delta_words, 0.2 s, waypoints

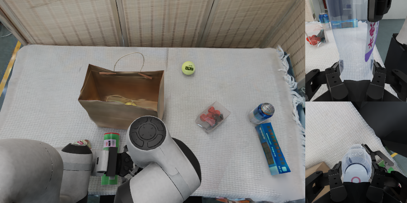R -15 703 86, -2 100 -4, -64 -4 -76, 52. L -18 805 82, 93 37 -2, -3 2 -100, 55. Camera 906, 1 92 39, 100 -1 0

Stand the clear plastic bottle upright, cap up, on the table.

R left 2 up 10 away 4 tipaway 2 cw 1 tipright 1 close 40 L right 2 up 13 away 8 tipaway 2 ccw 1 tipright 2 close 39
